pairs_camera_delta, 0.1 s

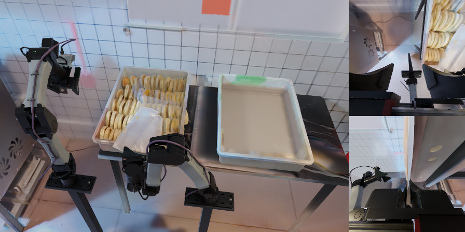R -210 150 1195, -9 -72 69, -1 69 72, 6. L -471 -111 1189, 8 29 95, 99 9 -11, 87. Camera 1081, 1 -69 -72

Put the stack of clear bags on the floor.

R: position x=-4 y=-3 z=+5 rotation rx=+0.0 ry=+0.7 rz=-0.7 grip=-6
